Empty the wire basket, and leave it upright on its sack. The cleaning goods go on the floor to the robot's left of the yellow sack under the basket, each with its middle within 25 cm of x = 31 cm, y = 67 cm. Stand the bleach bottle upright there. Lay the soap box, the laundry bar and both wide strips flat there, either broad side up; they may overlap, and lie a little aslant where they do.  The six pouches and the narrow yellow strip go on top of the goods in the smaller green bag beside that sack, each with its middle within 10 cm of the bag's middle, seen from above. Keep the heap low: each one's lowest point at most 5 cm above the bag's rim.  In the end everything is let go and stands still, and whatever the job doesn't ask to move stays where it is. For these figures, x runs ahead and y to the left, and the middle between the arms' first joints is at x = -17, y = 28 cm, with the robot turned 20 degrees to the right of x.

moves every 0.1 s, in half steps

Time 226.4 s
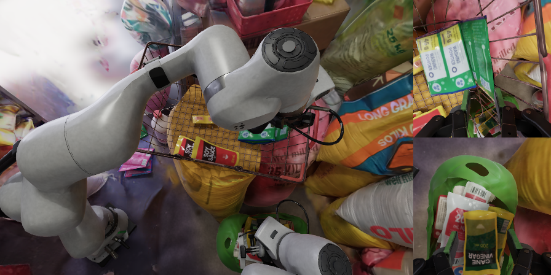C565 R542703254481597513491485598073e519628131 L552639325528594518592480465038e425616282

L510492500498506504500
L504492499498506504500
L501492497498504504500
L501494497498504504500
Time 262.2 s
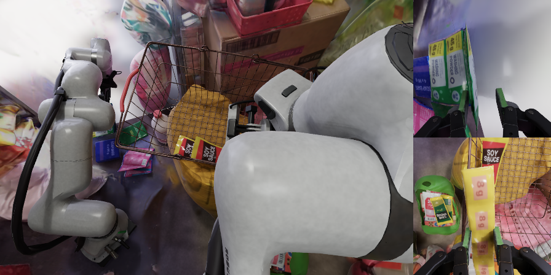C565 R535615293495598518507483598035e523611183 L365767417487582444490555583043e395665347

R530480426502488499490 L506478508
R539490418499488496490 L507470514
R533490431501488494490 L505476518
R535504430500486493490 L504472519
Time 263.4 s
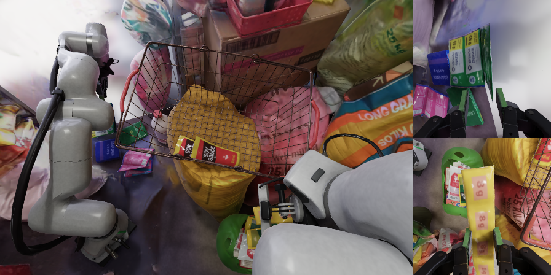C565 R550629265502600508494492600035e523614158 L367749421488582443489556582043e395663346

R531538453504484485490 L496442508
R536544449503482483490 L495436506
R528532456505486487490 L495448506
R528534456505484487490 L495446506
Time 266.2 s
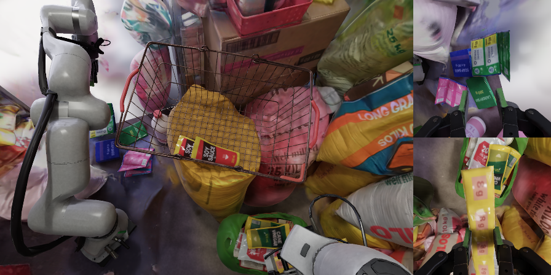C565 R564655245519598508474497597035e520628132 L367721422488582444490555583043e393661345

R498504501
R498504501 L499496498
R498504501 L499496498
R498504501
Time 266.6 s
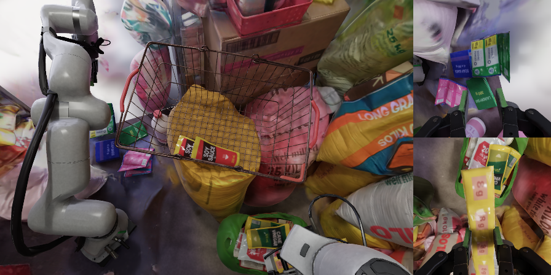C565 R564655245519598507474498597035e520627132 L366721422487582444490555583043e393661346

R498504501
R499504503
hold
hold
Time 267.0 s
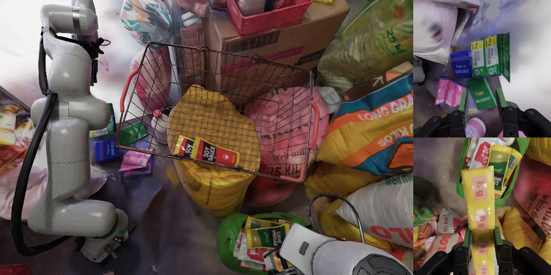C565 R564656245519598506474499597035e520627132 L366721422487582444490555583043e393661346

hold
hold
hold
hold
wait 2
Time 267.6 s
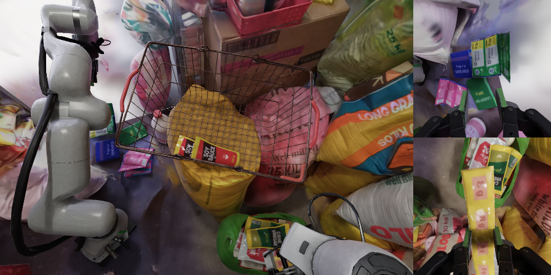C565 R564656245519598506474499597035e520627132 L366721422487582444490555583043e393661346

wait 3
R507526486499498498490
R518550473498494494490
R526574460496490491490
R526572460498488489490
R525578459502486489490
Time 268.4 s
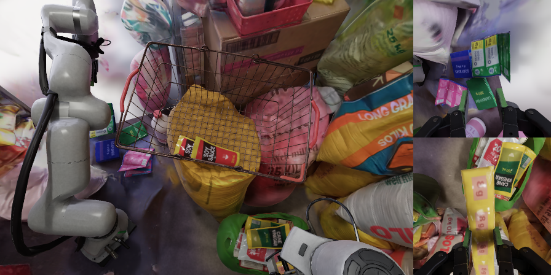C565 R567663242520598501472505596035e520628130 L367721422487582444490555583043e393661346

R524582457505486487490
R525592454504484485490
R519578460505486487490
R515584468507486488490
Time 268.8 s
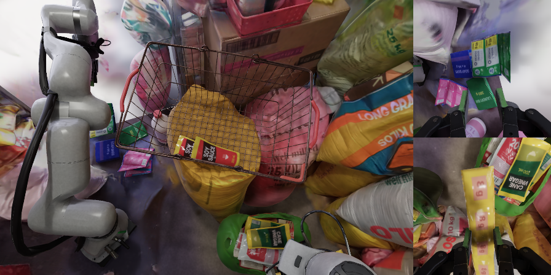C565 R570674237524597500468508594035e520633125 L367721422487582444490555583043e393661346

R512588472507486488490
R512598475505484489490
R510582479506486491490
R491576504507490495490
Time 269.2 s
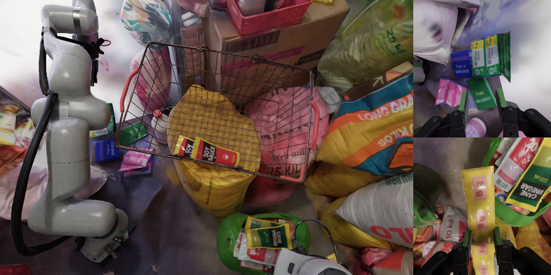C565 R572686234526597500464510593035e519638121 L367721422487582444490555583043e393661346

R474570525510492500490
R462570543509496503490
R467556537507498503490
R453544549507502507490
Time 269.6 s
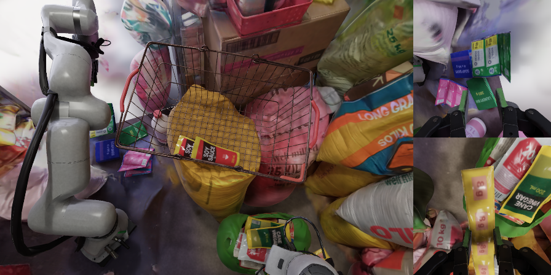C565 R569694237526597502461508592035e520638120 L367721422487582444490555583043e393661346

R442532564507506514490
R430526579507510517490
R441520569505508514490
R440524568503508512490
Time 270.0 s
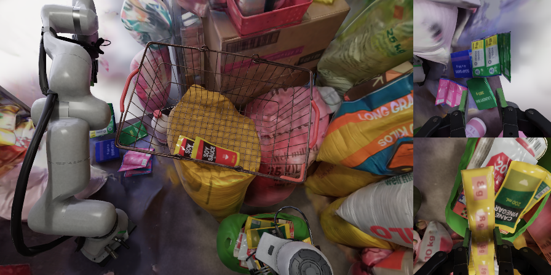C565 R561698245519598504463503593035e523633125 L367721422487582444490555583043e393661345

R435528568503510512490
R431532569503510512490
R432544556504508509490
R437552543503506508490e521474534
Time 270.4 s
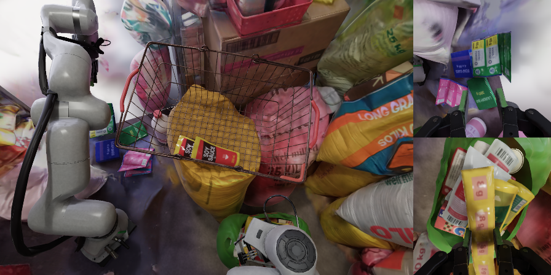C565 R553703253514599504466500594035e526628131 L367721421487582444490555583043e394661345

R449552528503506505490
R455550516502504503490
R467536508504504502490
R475524505505502504490
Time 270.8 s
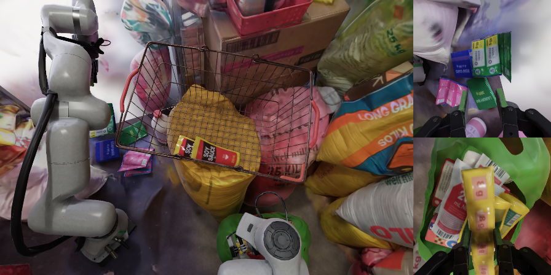C565 R549709256513599503467501594035e527626135 L367721421487582444490555583043e394661345

R482514505507502503514
R483508504507502503513
R483508504507502503513
R483508504506502501510
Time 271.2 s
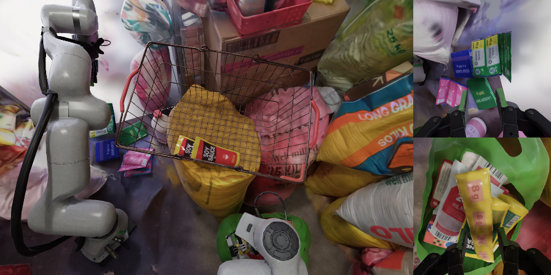C565 R548709256513599504467500594048e527625135 L367721421487582444490555583043e394661345

R484508501
R487504499
R492500498
R496498498
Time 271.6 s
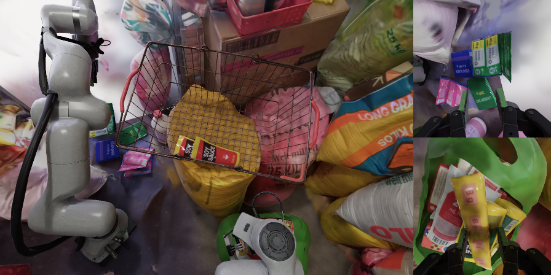C565 R547710257513599505468500595048e527626135 L367721421487582444490555583043e394661345

R498496497
R498496497
R498496497
R498476497
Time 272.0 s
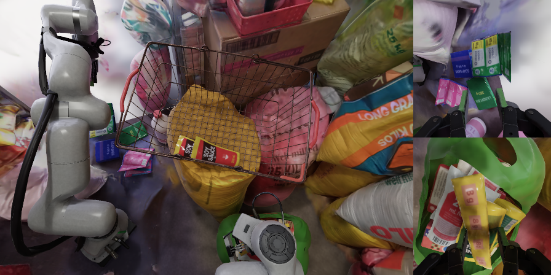C565 R547710257513599506468498595048e527626134 L367721421487582444490555583043e394661345

R498454497
R497436495
R499420496
R499390498497502502500
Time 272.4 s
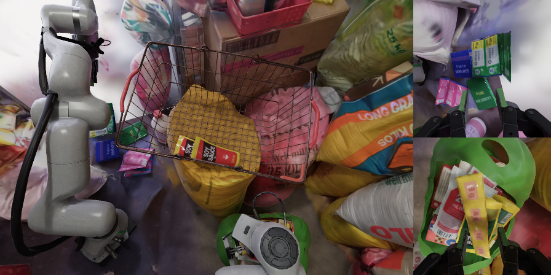C565 R546702256512599507468497595048e527628131 L367721422487582444490555583043e394661345

R498366501
R494348509498502504500
R488340515499502506500
R483342521498504508460
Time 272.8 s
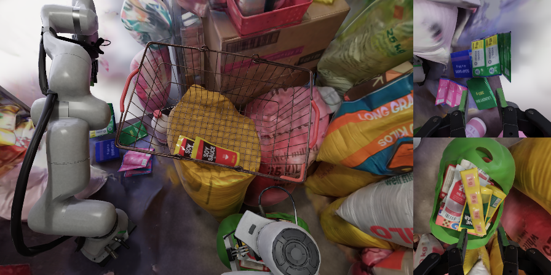C565 R544681256510599510470493595048e527629131 L367721422487582444490555583043e394661345

R480344528498504508460
R483348536497506509460
R485352546496506508468
R489354556493506507485
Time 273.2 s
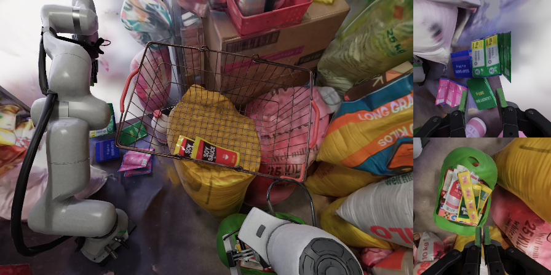C565 R540657257505599515473487595004e528627134 L367721422487582444490555583043e394661345

R492354563492506506492
R496354573490506507500
R501354579489504505500
R505360593489502505500
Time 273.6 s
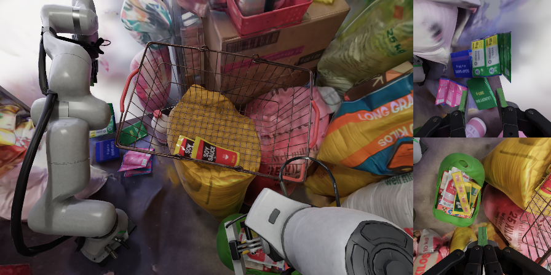C565 R538635262502599517475484596000e527620145 L367721421487582444490555583043e393661345

R508366608488502503500
R512398620488500503500
R513426629486498505500
R515454628486496505500
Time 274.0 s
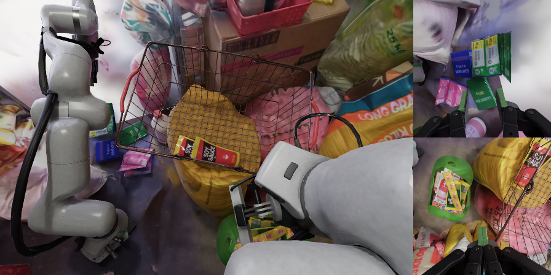C565 R538618273498599516477484596000e526614163 L367721421487582444490555583043e393661345

R516474605487496502500
R514494595488496501500
R511506584490496500500
R510514575490496500500
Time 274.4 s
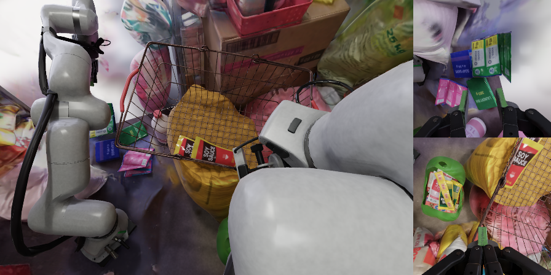C565 R538615284496599514477486596000e525612177 L367721421487582444490555583043e393661345

R512518567490496500500
R512518560490496500500
R511520555490496500500
R510520551490496500500
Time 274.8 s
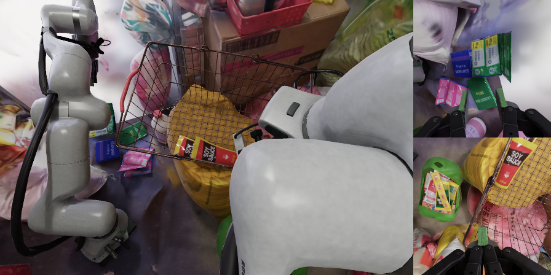C565 R538615288495599513477486596000e525611183 L367721421487582444490555583043e393661345

R510520551490496500500
R512520550492496498500
R512522550492496498500
R513522544492496498500
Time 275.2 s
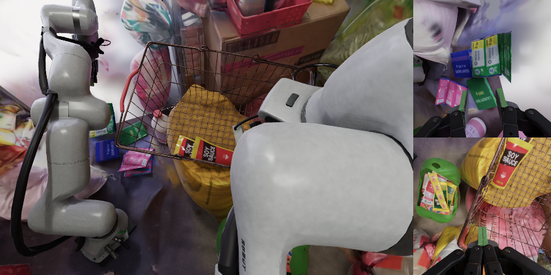C565 R537615291494599512478487597000e525612187 L367721422487582444490555583043e393661345

R513522537491496497500
R513522533491496497500
R513520530493496497500
R513520530493496497500
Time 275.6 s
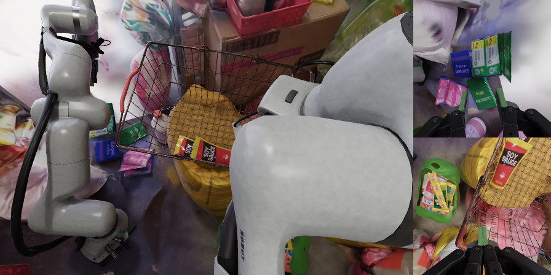C565 R537615292494599512477487597000e525612189 L367721422487582444490555583043e393661345

R515522529493496497500
R512522528493496497500
R507520524493498497500
R502514518
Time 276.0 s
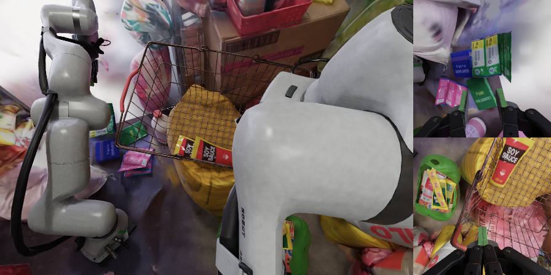C565 R539618295495599509476490596000e525612192 L367721422487582444490555583043e393661345

R500506507
hold
R500496493
R502496492
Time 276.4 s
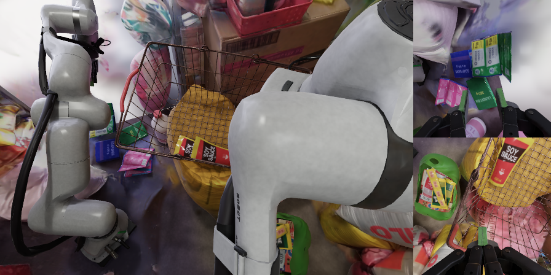C565 R539618297496600508476491597000e524613195 L367721422487582444490555583043e393661345

R500498493
R500502493
R500502493
R498502494
R498504494
R499504496
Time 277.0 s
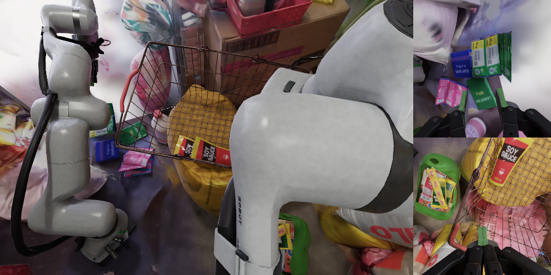C565 R539617296496600509476491597000e524613194 L367721422487582444490555583043e393661345

R499506496
R499506498
hold
hold
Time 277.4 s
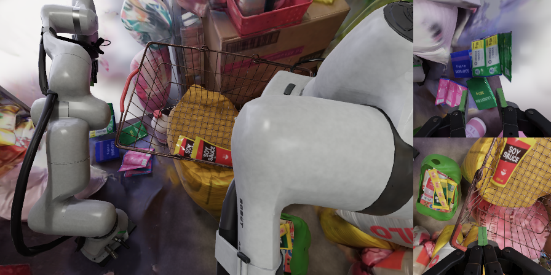C565 R539618295495600508476491597000e524612193 L367721422487582444490555583043e393661345

R498500504
R499498506
R499498506
R499498506
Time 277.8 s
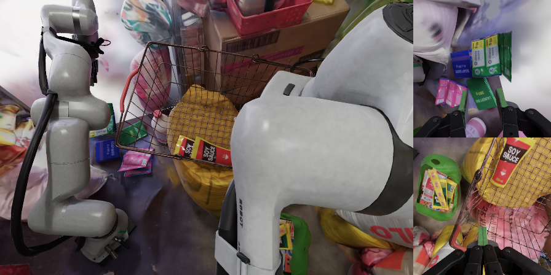C565 R539618296495600508475491597000e524612193 L367721422487582444490555583043e393661345

hold
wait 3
R497516524497500502500
R494534548493502505500
R492550571490502507500
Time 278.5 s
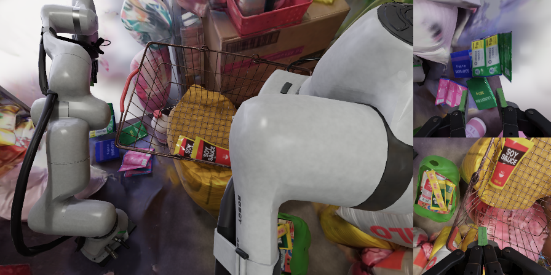C565 R538620298494600508475491596000e524613195 L367721422487582444490555583043e393661345

R497544567489504505500
R500558563485506506500
R494564555483508507500
R488572547478510507500
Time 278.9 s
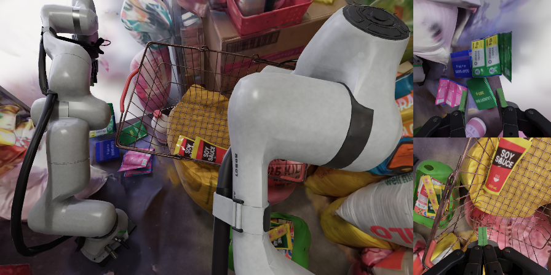C565 R536630305490600501476497597000e524614202 L367721422487582444490555583043e393661345

R492552534483508507500
R488558518480510506500
R485566503478510507500
R480578492474512508500
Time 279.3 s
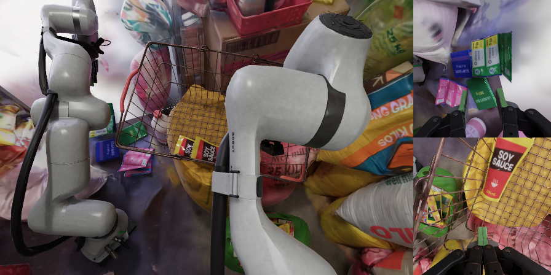C565 R534640309487599492478505597000e523616207 L367721422487582444490555583043e393661345

R483564490480510506500
R483570490482510505500
R481570494483510504500
R481572496485510503500
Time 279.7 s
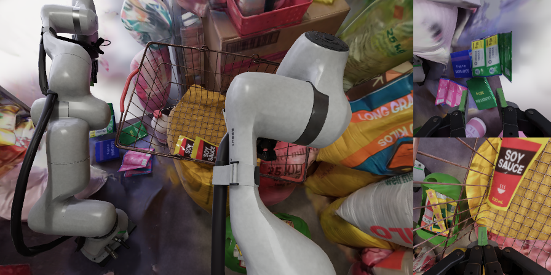C565 R532650307484597484481513597000e523616208 L367721422487582444490555583043e393661345

R481566496488508503500
R486556500492506503500
R488544501494506502500
R489534502498506501500
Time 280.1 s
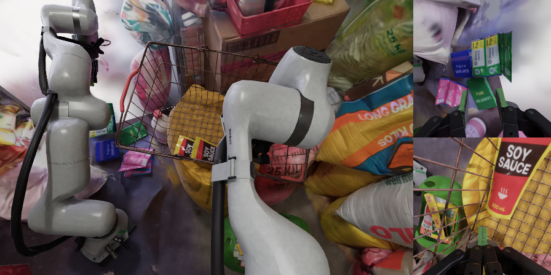C565 R531660307483596479482517597000e523616208 L367721422487582444490555583043e393661345

R491526501
R491520501
R492516498
R492514498
